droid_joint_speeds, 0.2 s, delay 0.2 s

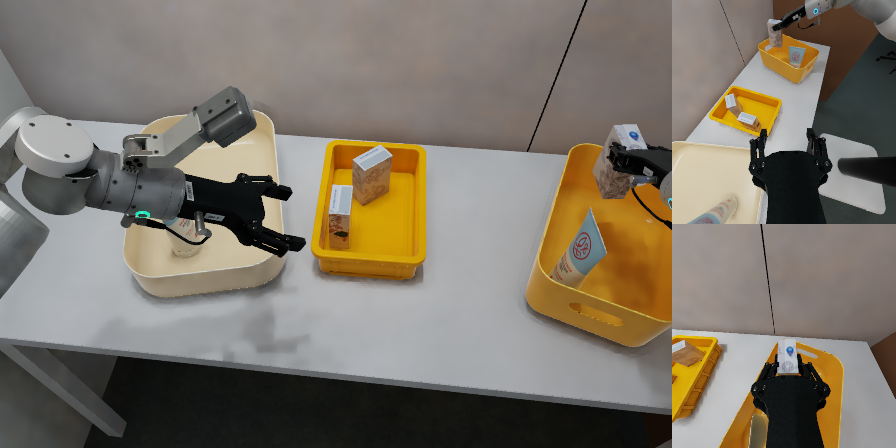R joints 54 49 -34 -71 61 44 -8, 698 -408 215, 88 1 -47, 2 -100 0, 29. L joints -77 45 63 -83 -52 42 -52, 525 61 256, 24 -79 -57, -96 -29 0, 72. Camera 138 -21 761, 60 4 -80, 5 -100 -1

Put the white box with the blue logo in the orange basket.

[-0.26, -0.13, -0.10, 0.27, -0.11, -0.48, 0.10, 0.75, 0.00, 0.00, 0.00, 0.00, 0.00, 0.00, 0.00, 0.00]
